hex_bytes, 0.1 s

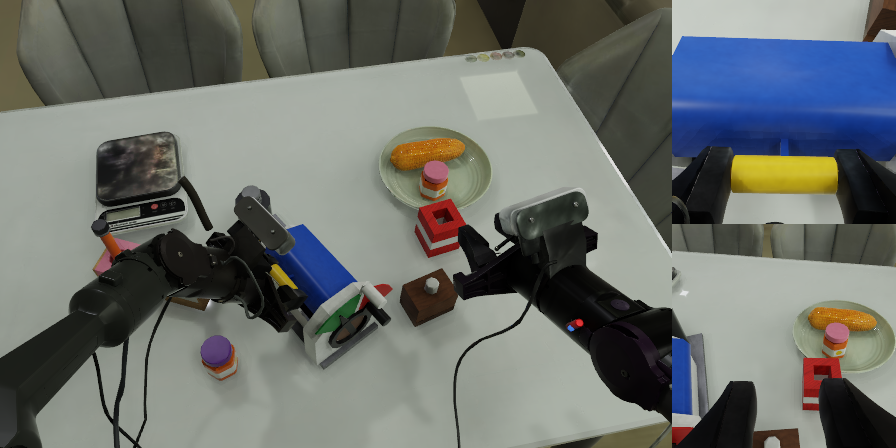R 168 504 348, -35 44 83, 92 1 38, 30. L -72 638 360, 48 79 39, 62 0 -78, 48. Camera 743, 0 82 58, 100 0 0

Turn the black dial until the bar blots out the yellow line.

800800800800800800ADF9037F884E800800800A1F
